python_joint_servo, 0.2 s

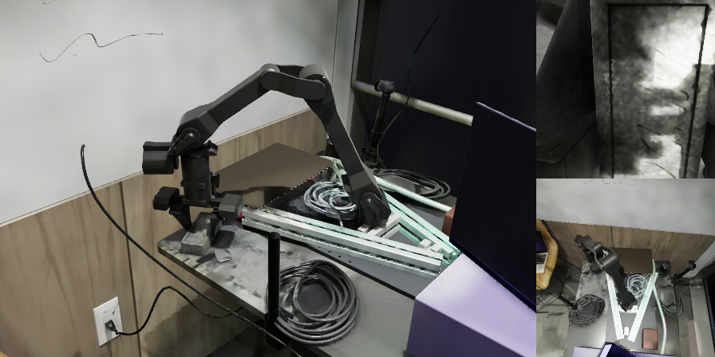R joints 44 117 81 -55 0 104, 265 260 21, -1 0 -100, -86 -51 1, 46. Camera -514 864 698, 60 -63 -49, -72 -69 0
arm.servo_j([0.773, 2.036, 1.415, -0.960, 0.000, 1.812])
arm.gripper.move(0.046)

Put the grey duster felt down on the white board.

arm.servo_j([0.771, 2.016, 1.439, -1.002, -0.001, 1.809])
arm.gripper.move(0.034)
